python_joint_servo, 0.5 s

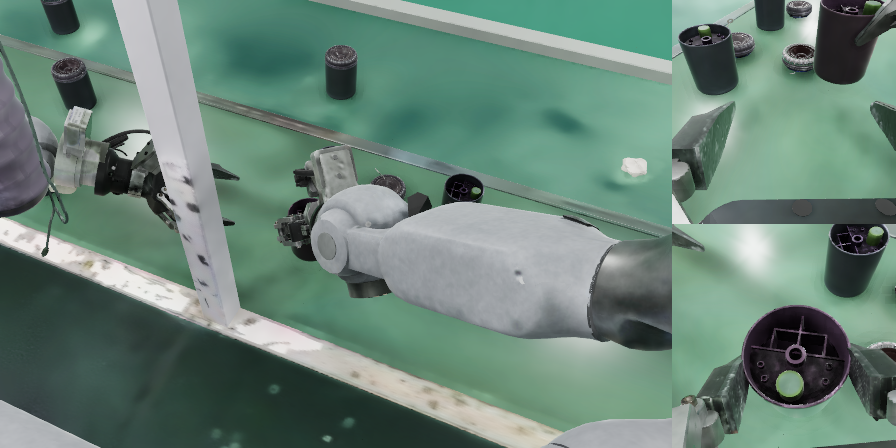R joints -141 -56 89 105 110 -12 26, 553 46 102, 52 47 -71, 67 -74 0, 61. L joints 146 35 -72 -81 -85 -31 35, 552 168 93, 40 -85 -34, -91 -42 0, 88. Camera 21 -227 790, 60 26 -76, 40 -92 0
right.servo_j([-2.466, -0.984, 1.545, 1.826, 1.926, -0.218, 0.455])
right.gripper.move(0.061)
left.servo_j([2.547, 0.613, -1.260, -1.419, -1.483, -0.534, 0.619])
left.gripper.move(0.088)

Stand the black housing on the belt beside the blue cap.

right.servo_j([-2.500, -1.125, 1.595, 1.705, 1.978, -0.232, 0.477])
right.gripper.move(0.049)
